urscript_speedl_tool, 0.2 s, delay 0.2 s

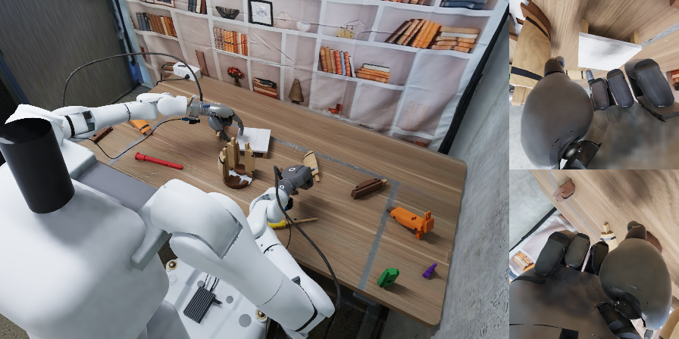R 174 904 763, 53 83 19, -52 49 -70, 54, tips -67 -132 233, -65 -199 232, -28 -136 138, -7 -141 132, 7 -152 120. L -78 863 977, 35 88 -31, 67 -1 74, 48, tips -69 138 222, -70 197 222, -32 148 126, -15 158 120, 5 162 111. Camera 965, 0 73 68, 100 0 0

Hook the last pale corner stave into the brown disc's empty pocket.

speedl(in_tool([-0.020, -0.085, 0.031, -0.48, -0.08, 0.50]), a=5) # right
rq_move(101) # right
set_thumb([0.000, 0.000, 0.000]) # right
set_index([0.000, 0.000, 0.000]) # right
set_middle([0.000, 0.000, 0.000]) # right
set_ring([0.000, 0.000, 0.000]) # right
set_little([0.000, 0.000, 0.000]) # right
speedl(in_tool([0.000, 0.000, 0.000, 0.00, 0.00, 0.00]), a=5) # left
rq_move(122) # left
set_thumb([0.000, 0.000, 0.000]) # left
set_index([0.000, 0.000, 0.000]) # left
set_middle([0.000, 0.000, 0.000]) # left
set_ring([0.000, 0.000, 0.000]) # left
set_little([0.000, 0.000, 0.000]) # left
